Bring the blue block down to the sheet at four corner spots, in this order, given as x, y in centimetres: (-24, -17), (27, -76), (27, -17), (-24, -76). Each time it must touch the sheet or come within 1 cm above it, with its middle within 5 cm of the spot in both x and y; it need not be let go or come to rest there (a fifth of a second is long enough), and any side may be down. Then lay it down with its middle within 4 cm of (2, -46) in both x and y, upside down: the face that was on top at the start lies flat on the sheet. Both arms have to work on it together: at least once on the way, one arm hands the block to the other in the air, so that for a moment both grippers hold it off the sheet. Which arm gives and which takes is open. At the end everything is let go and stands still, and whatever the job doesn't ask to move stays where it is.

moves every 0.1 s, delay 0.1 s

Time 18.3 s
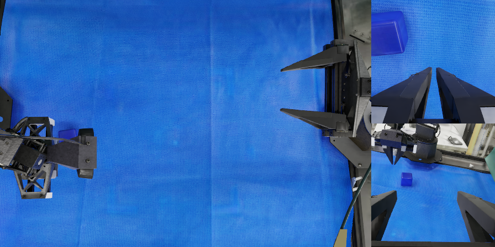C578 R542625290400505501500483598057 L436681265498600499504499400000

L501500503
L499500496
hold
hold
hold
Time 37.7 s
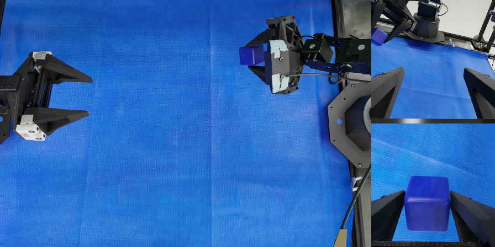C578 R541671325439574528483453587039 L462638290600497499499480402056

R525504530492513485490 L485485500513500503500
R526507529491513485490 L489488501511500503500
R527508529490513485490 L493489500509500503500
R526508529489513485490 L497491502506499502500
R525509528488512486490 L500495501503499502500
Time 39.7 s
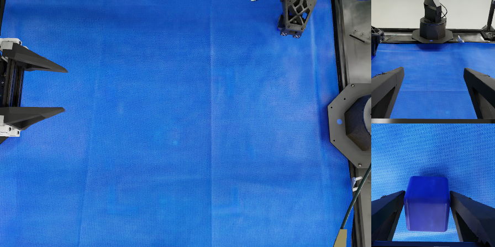C578 R568693355500600500518500598039 L455630290600500499499499400056

R501509499
R501509498499498499490
R502507497
R501505496
R502505497
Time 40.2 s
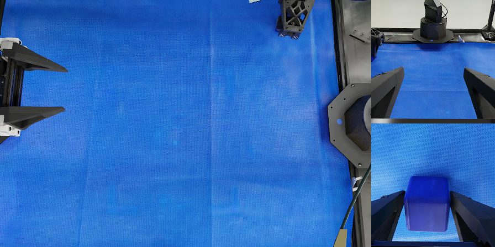C578 R568695356500600500517500598039 L455630290600500499499499400056

R502505497
R502505497
R502504497
R501504496
R501504496
R502505497
R502497497
R502490497
R495478497501499501490
R488467498505499504490
R475465500507498506490
R465468500508496507490
R459476498507495507490
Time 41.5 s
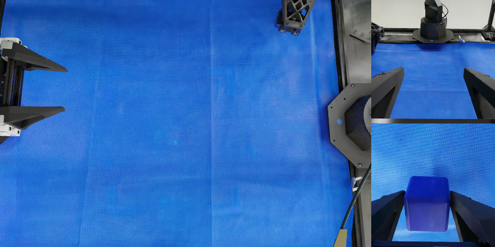C578 R564687356497600504518497598039 L455630290600500499499499400056

R457480499507494507490
R456484500507495508490
R455488499507495508490
R455491499506496508490
R455494498505496508490
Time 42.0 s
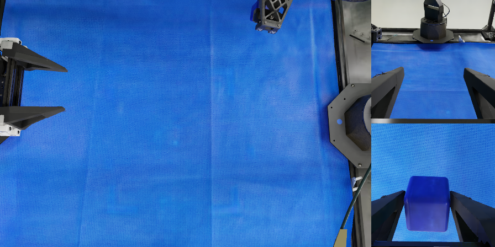C578 R547681355486598513514489598039 L455630290600500499499499400056

R455495498505496508490
R454494499505496508490
R455494498505497508490
R455494498504497509490
R454493498504497509490
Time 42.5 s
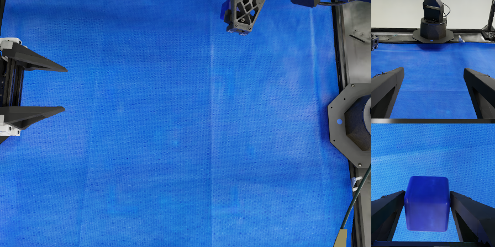C578 R529680355475595519513484598039 L455630290600500499499499400056

R454492498504498509490
R454492497504499510490
R453492497504498510490
R454492497503498510490
R454492497503498510490
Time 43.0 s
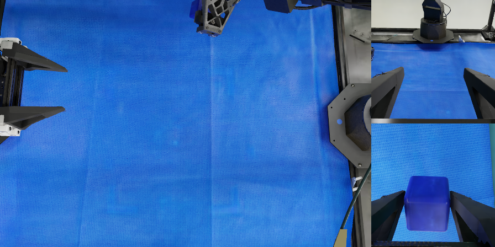C578 R511679355463590523515482597039 L455630290600500499499499400056

R454491497503499510490
R453490497503499510490
R453489497503499511490
R453489496502499511490
R453488497502500511490
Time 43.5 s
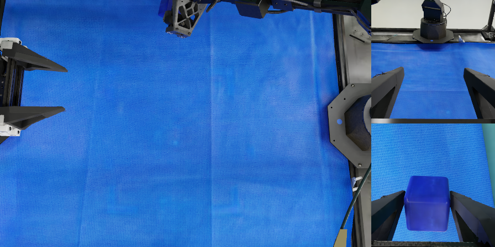C578 R492678355451583526519482596039 L455630290600500499499499400056

R453487496502500511490
R453487496502499511490
R453486496502499512490
R453485496501500512490
R453484496501500512490
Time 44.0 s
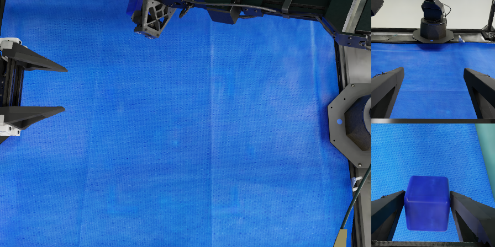C578 R474678355440576527524484596039 L455630290600500499499499400056

R453484495501499512490
R453483495501499512490
R453483494501500512490
R453482495501500513490
R453482494501499513490
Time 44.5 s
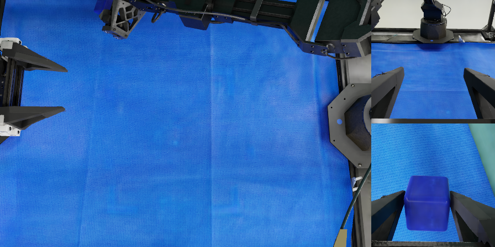C578 R456678355431567528528489595039 L455630290600500499499499400056

R453482494501499513490
R454485494500500513490
R454487494500500513490
R458495493500499513490
R462500493500500513490
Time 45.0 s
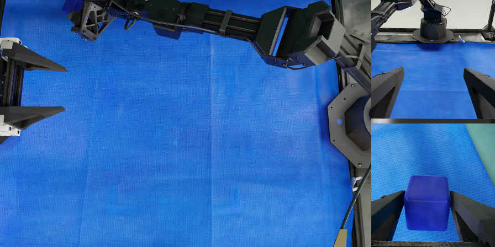C578 R438680355422556528531496595039 L455630290600500499499499400056

R473505494500500511490
R483505495501500509490
R489502495502499507490
R491491495503499506490
R493493495502499504490
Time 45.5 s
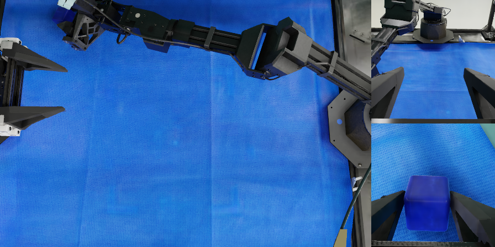C578 R431689354417548528533501594039 L455630290600500499499499400056

R495498495502498502490
R496500494
R497502494
R498504495
R498508494
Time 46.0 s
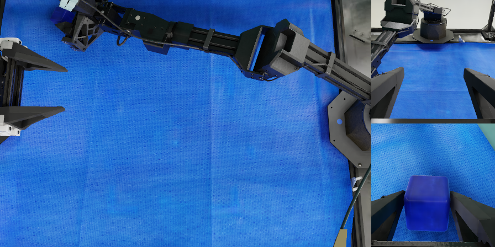C578 R429690354415545529533502594039 L455630290600500499499499400056

R499510494
R500513494
R500512494
R501511494501499497490
R501511494500499497490
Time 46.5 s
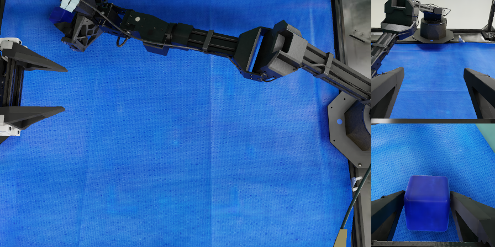C578 R429690355414542529533502594039 L455630290600500499499499400056

R501511493500498497490
R501511493500498497490
R501511493501499497490
R501511493501499496490
R502511493501498496490
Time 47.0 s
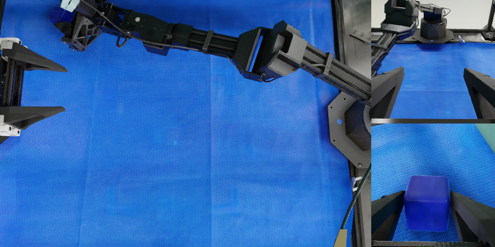C578 R429690355414542529533502594039 L455630290600500499499499400056

R502512493500498496490
R502512493500498496490
R502512493500498496490
R502512493500499496490
R502504493500499496490
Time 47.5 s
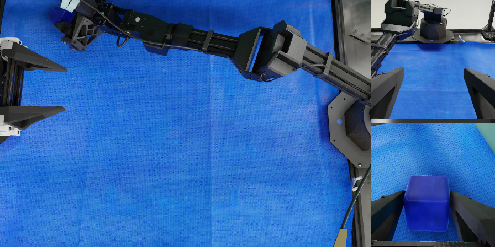C578 R429690355414542529533502594039 L455630290600500499499499400056

R502497493500499496490
R507486488498499494490
R512473483496499493490
R519471476495499493490
R523469470495498495490
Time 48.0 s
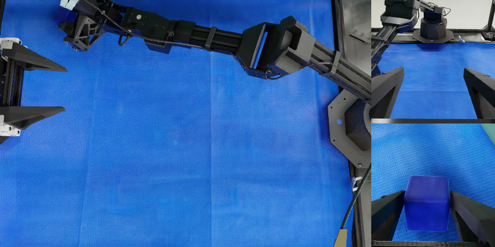C578 R433689353418549528534503594039 L455630290600500499499499400056

R525468466495498496490
R525467465496498498490
R525467465496498499490
R525466467497498499490
R525466468497499499490
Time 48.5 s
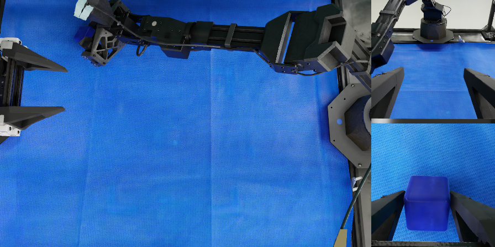C578 R446689341424561522535509593039 L455630290600500499499499400056

R526468469497499499490
R526471468497498499490
R526471468497498499490
R526472468497498499490
R527474468497498499490
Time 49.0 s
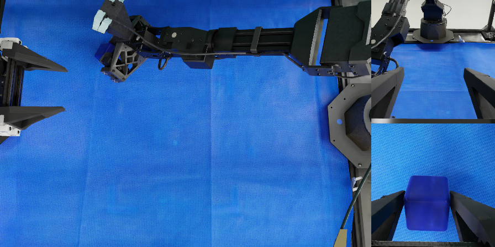C578 R459687329430569517536514592039 L455630290600500499499499400056

R527477468497498498490
R528479468497498497490
R528479468497497497490
R529480468497497497490
R529481469497497497490
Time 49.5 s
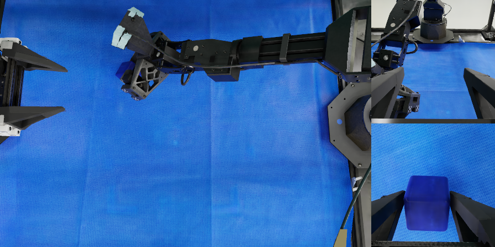C578 R473685317435575512537518591039 L455630290600500499499499400056

R529482468497497497490
R530484468497498496490
R530485468497497496490
R530486468498496496490
R530486468498496496490
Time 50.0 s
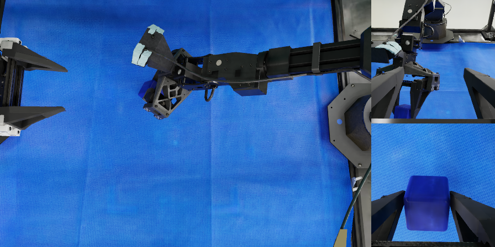C578 R486684305442581506538520590039 L455630290600500499499499400056

R531488468498496496490
R531489469498496496490
R532490469498496495490
R532490469498496495490
R532491469498495495490
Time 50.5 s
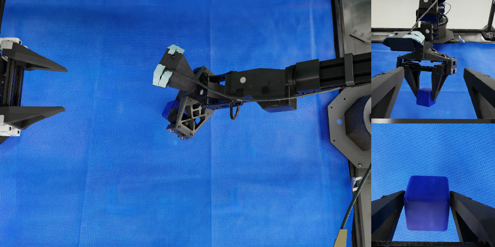C578 R500683293450587501538521590039 L455630290600500499499499400056

R532492469499495495490
R533493469499495494490
R533493469499494494490
R534495470499493494490
R534495470499494494490
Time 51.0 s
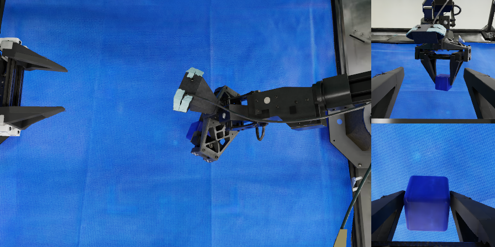C578 R513682281459591496536520591039 L455630290600500499499499400056

R534496470499494494490
R533496470500493494490
R534496471500492494490
R534496471501491493490
R534497471501491493490
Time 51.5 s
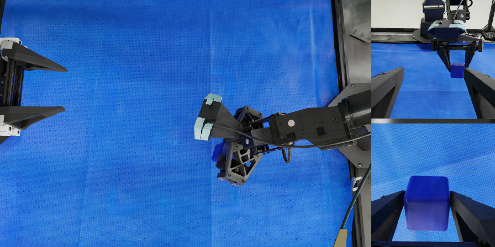C578 R527681269469595493531517593039 L455630290600500499499499400056

R535498472501491493490
R535498472501491494490
R535498472502490494490
R535498472502489493490
R536499472503489493490
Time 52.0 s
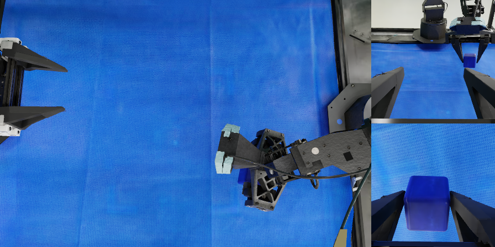C578 R541681257480598491522514597039 L455630290600500499499499400056

R536499473503489494490
R536499473503488494490
R535500474504487494490
R535502475504487494490
R534504475504487494490
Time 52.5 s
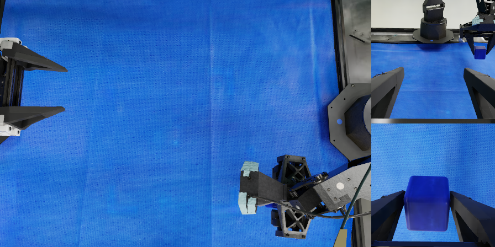C578 R555681245491599493509508599039 L455630290600500499499499400056

R533507475505488494490
R522507484504491496490
R517511486503493497490
R514515488503494497490
R515517488503494497490
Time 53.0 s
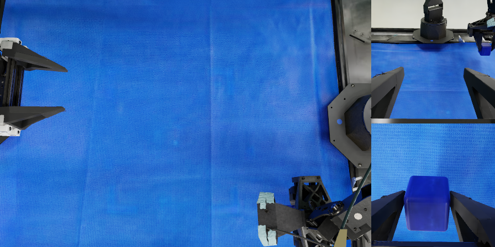C578 R565684238498600497497503600039 L455630290600500499499499400056

R511511492503495498490
R506511496502497499490
R503512498
R502512499
R503512500
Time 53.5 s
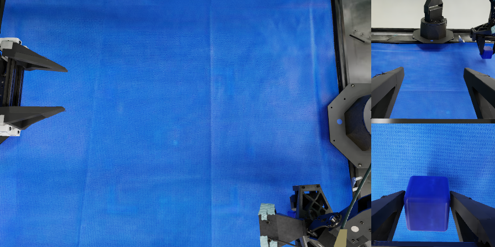C578 R568690235499600498495501600039 L455630290600500499499499400056

R505512501502498498490
R506512502502498498490
R506511502502498498490
R505510502
R506508503502498499490
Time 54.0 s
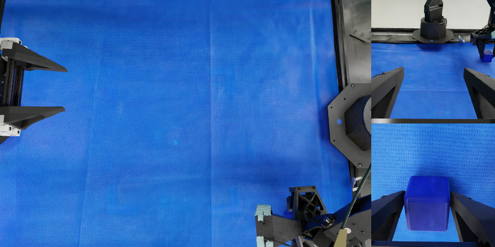C578 R567693234500600499495501600039 L455630290600500499499499400056

R505506503
R506505503502498499490
R506505503502497499490
R506504503502497499490
R506504503502498498490
R506504503502498498490
R505504503502498499490
R505496503501497499490
R506490503502497498490
R500478507501497499490
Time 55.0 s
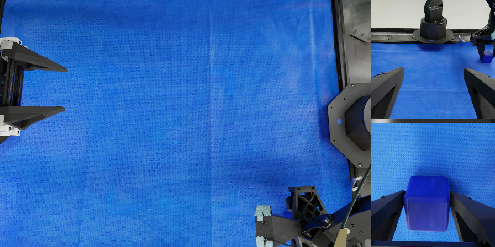C578 R568694234500600500495500600039 L455630290600500499499499400056

R493468509500496500490
R481466513499499501490
R473471518499503501490
R469479523499505501490
R468484524499505502490
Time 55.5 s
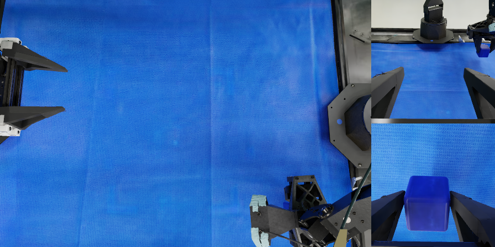C578 R563685241502600502495498600040 L455630290600500499499499400056

R467488525499505502490
R466490525499505502490
R466492525499505501490
R467496526500504500490
R467497526500503500490
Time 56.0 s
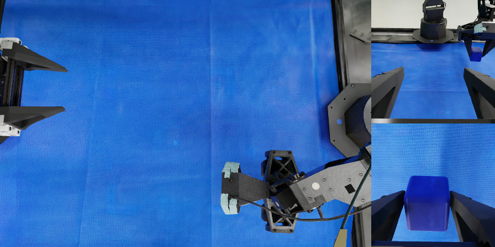C578 R549682252501600500505500600040 L455630290600500499499499400056

R467497526500503501490
R467496526499503501490
R467496526500502501490
R467496526500502501490
R467497526
